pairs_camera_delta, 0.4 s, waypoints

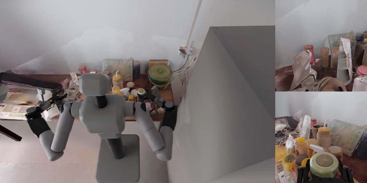R 34 7 1165, -76 -41 51, 65 -59 48, 62. L -638 17 1205, 38 -53 76, 92 29 -25, 70. Camera 1179, 0 -62 -78

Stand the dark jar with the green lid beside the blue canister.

R: position x=+72 y=-76 z=+47 rotation rx=+0.5 ry=+9.3 rz=+11.9 grip=-12
